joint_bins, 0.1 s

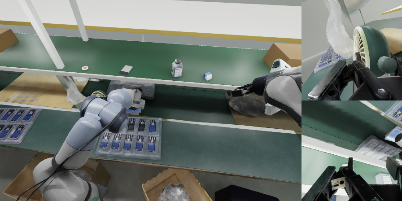R joints 32 -15 -19 -112 21 130 -43, 587 -218 525, 44 45 -78, -71 70 0, 60. L joints -17 51 15 -93 72 87 58, 604 615 169, -14 99 7, 93 16 -33, 45. Camera 3 9 987, 63 21 -75, 33 -94 2

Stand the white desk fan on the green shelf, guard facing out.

129 128 127 128 128 128 128 173 128 128 128 128 128 128 128 13
